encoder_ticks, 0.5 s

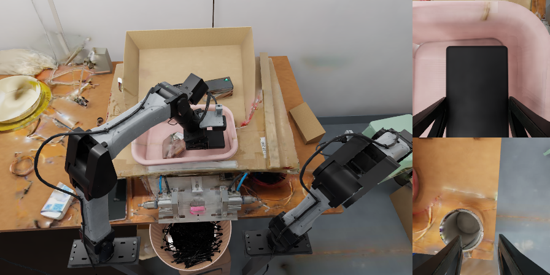R joints -60 99 70 -56 -20 -62, 212 -525 137, 34 9 -94, 7 -100 -7, 41. L joints -41 110 102 -63 15 45, 300 -56 226, 7 -41 -91, -100 -3 -7, 67. Camera -178 -35 910, 57 -3 -82, -5 -100 0
1365,3175,2846,1415,1823,1337,41,1578,3299,3212,1335,2218,2558,67

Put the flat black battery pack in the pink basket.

1365,3175,2846,1415,1823,1337,40,1572,3287,3190,1367,2238,2570,26
